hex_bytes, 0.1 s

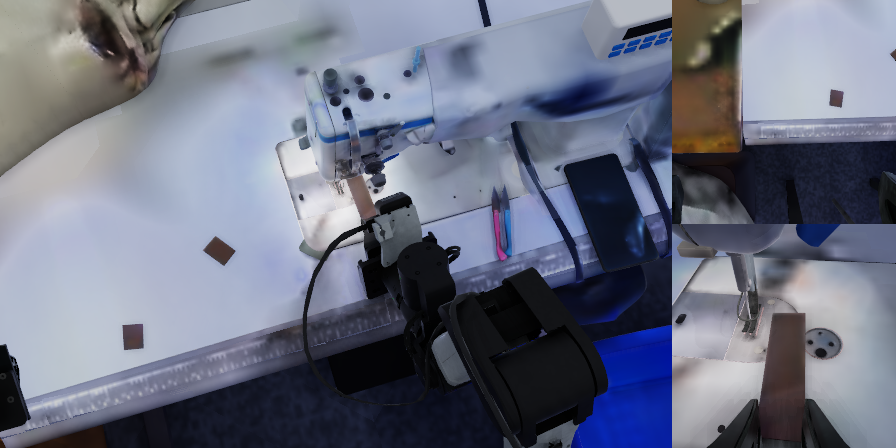R 51 1033 399, -36 41 84, 92 0 39, 23. L -338 739 135, -13 87 48, 96 -1 28, 98. Camera 1045, 0 93 36, 100 0 0

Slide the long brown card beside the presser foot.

800800800800800800D48800800800800800800000
